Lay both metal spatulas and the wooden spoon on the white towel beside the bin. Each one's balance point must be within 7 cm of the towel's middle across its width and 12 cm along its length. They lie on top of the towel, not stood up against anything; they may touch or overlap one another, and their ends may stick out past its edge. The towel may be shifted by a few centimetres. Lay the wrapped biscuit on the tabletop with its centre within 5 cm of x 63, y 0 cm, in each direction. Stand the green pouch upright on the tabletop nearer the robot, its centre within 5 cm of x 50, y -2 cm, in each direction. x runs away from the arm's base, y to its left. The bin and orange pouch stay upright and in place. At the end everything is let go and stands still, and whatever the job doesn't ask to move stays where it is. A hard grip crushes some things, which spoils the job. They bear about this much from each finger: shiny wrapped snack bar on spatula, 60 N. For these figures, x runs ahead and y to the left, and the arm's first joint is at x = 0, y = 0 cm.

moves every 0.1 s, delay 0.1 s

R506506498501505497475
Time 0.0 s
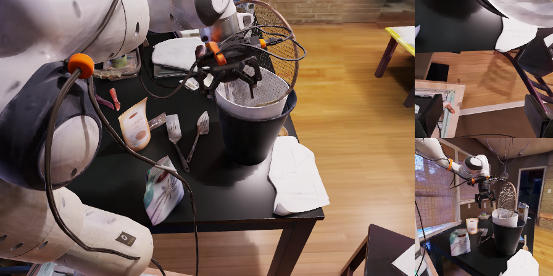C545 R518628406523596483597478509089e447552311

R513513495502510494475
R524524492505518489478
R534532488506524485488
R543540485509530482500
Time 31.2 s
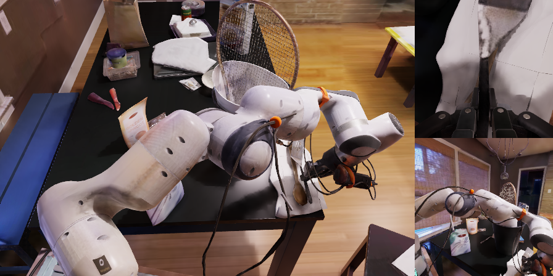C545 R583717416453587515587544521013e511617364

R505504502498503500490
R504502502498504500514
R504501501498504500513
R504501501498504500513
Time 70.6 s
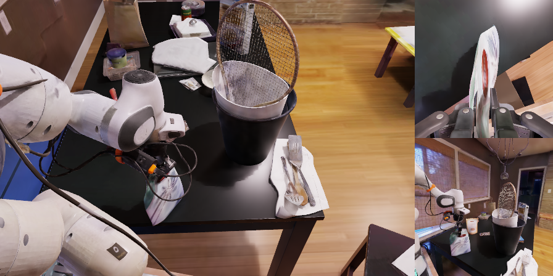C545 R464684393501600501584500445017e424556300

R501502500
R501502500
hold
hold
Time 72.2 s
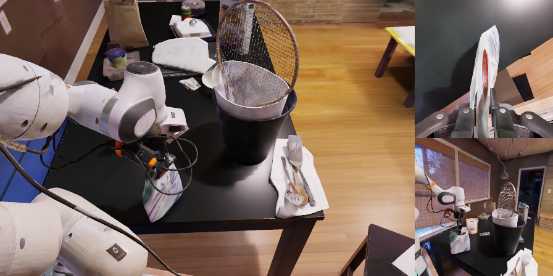C545 R464679394499600499583501445016e423558297

R501495498
R501499499
hold
R500503499
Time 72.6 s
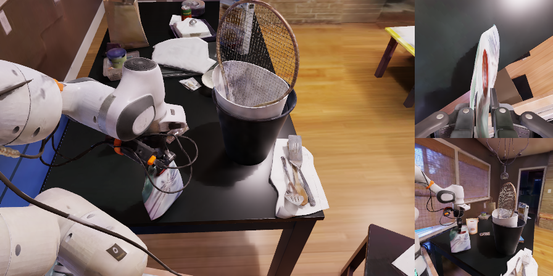C545 R465677393499600500583501445016e421559295

R500503499
R499503499
R499503500
R499503500
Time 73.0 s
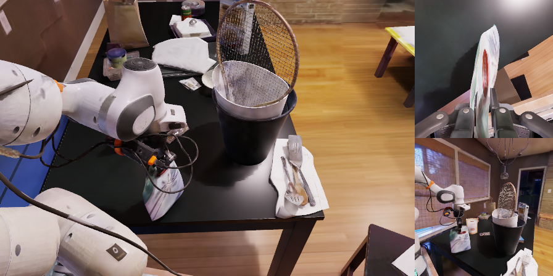C545 R465677393500600500584500445016e421559295

R499502501
hold
hold
R500500502
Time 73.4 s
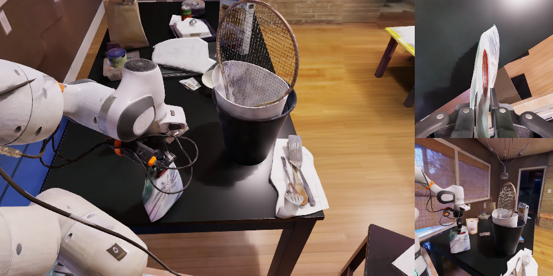C545 R465678393499600499584500445016e422558296

R501500502
R501499502
R502499517
R504499531
R504499539
R504500547
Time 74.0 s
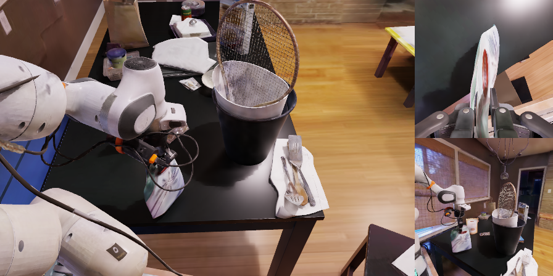C545 R465677398500600501584500446016e424557300

R505501551
R506501548
R506502550
R506502552
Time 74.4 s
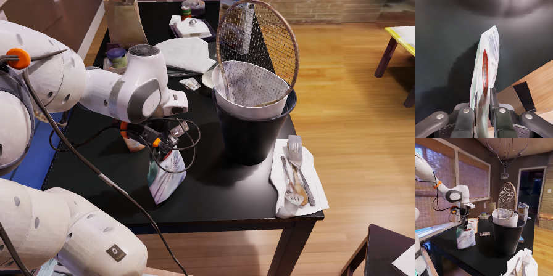C545 R466676409500600501584500446016e430553310

R506502549
R506502551
R506502552
R505502549
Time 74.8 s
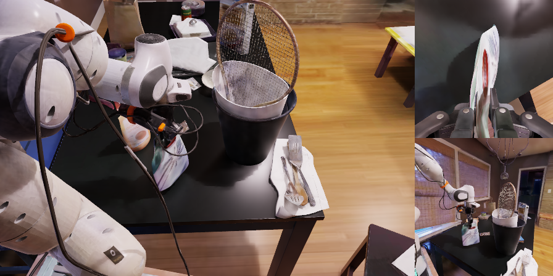C545 R468677422501600501584500446016e437552322

R504504547
R503506542
R502506537
R502505532
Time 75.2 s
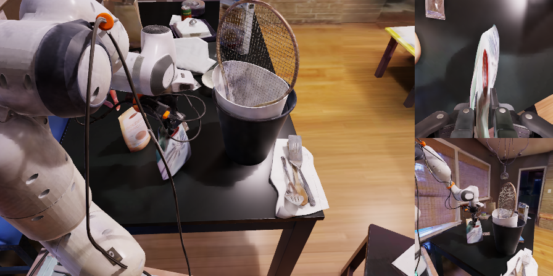C545 R470678434501600500584500446016e445553333

R501504527
R501502519
R500504512
R499505507
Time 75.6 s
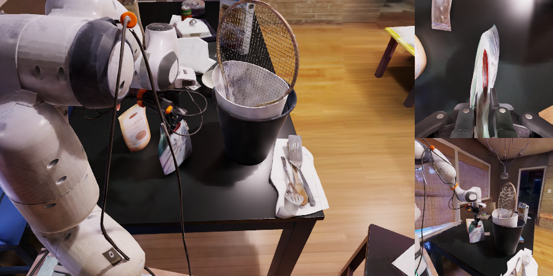C545 R470680440500600500584500445016e450554339

R499506505
R498507504
R499505503
R499505503
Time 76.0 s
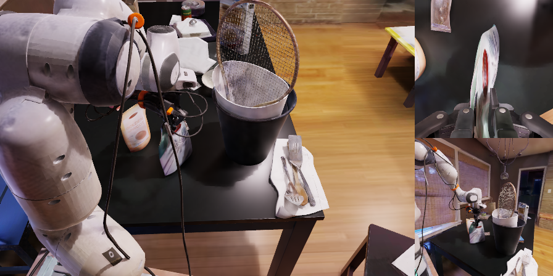C545 R470682441500600499584500445016e451555341

R499505503
R499503502501501500539
R499501502501501500539
R499499501500501499539
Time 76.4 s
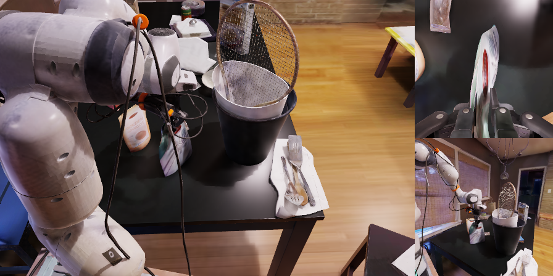C545 R470684442500600500584500445026e452555342

R499499500500501499529
R498499500500501500521
R498499500500501500512
R498499500
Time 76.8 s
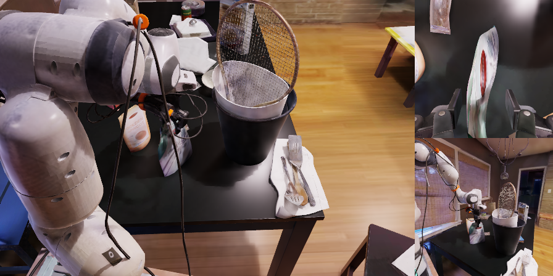C545 R470684442500600500583500445056e452555343

hold
hold
hold
hold
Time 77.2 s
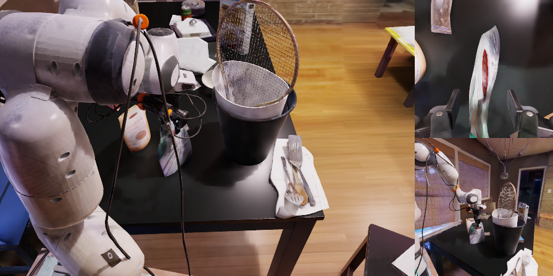C545 R470684442500600500583500444056e452555342

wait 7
R500481498
R500462496
R498446490
R495437484
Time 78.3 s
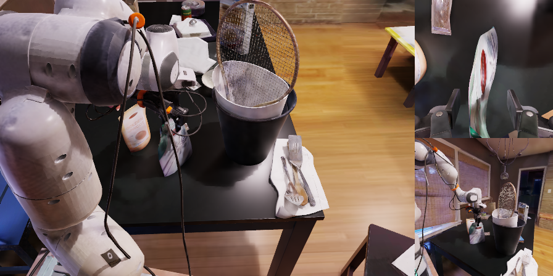C545 R471680442501600500583499444056e450555340

R492436475
R491439468500498502500
R490444461500497503500
R490449456501497503500
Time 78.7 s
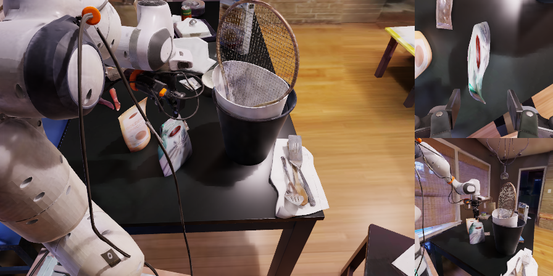C545 R470662437503600499582497443056e441552329

R490466465501497503500
R491481477502497503500
R491493487501497504500
R491500493501497505500
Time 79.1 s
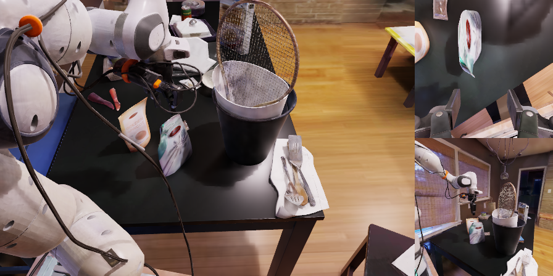C545 R469651428504600499582496443056e433552318

R492502496500497505500
R492502498501497505500
R494500499501498504500
R495499499500499503500
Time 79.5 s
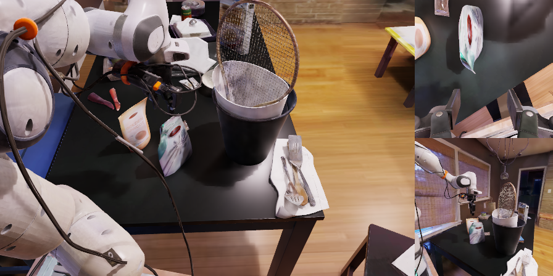C545 R468651427501600500583499444056e432553317

R497499499
hold
hold
hold
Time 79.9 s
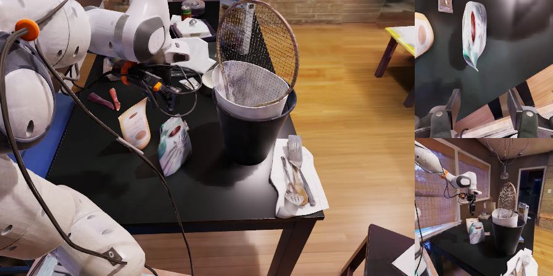C545 R467651427500600500583500445056e432552317

hold
hold
hold
hold
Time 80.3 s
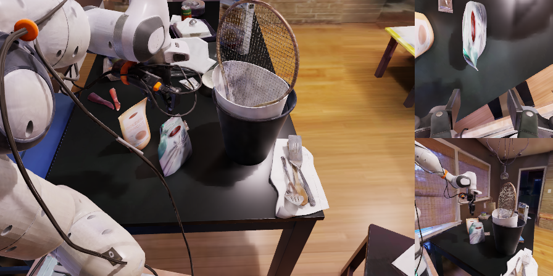C545 R467651427500600500583500445056e432552316

hold
hold
hold
hold
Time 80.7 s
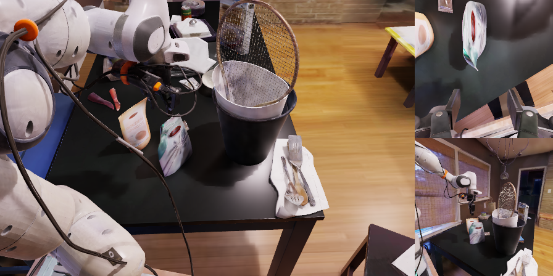C545 R467651427500600500583500445056e432552316

hold
hold
hold
hold
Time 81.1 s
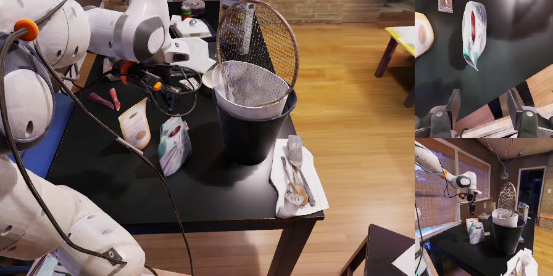C545 R467651427500600500583500445056e432552316

done
